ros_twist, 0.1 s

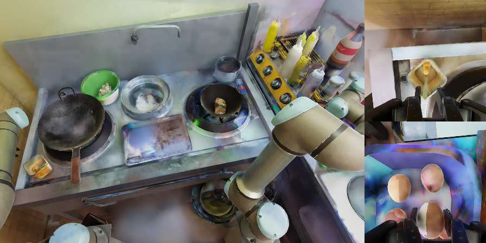R 409 -793 141, 0 -1 -100, 100 0 0, 41. L 380 686 222, 0 0 -100, 100 3 0, 26. Camera -121 -46 1085, 56 -3 -83, -9 -100 -2

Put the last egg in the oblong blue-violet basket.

right_twist: {linear: {x: 0.001, y: 0.005, z: -0.075}, angular: {x: 0.00, y: 0.00, z: 0.00}}
right_gripper: {position: 0.039}
left_twist: {linear: {x: 0.000, y: 0.000, z: 0.000}, angular: {x: 0.00, y: 0.00, z: 0.00}}
left_gripper: {position: 0.026}
